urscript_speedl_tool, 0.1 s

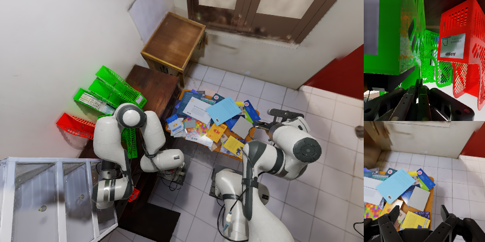R 350 729 187, 16 87 46, 96 -2 -29, 89. L -563 744 115, -15 9 98, -99 5 -16, 3. Camera 1128, -14 95 29, 99 15 0

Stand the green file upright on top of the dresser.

speedl(in_tool([0.000, 0.000, 0.000, 0.00, 0.00, 0.00]), a=5) # right
rq_move(0) # right
speedl(in_tool([0.006, 0.001, -0.003, 0.00, 0.00, 0.00]), a=5) # left
rq_move(255) # left
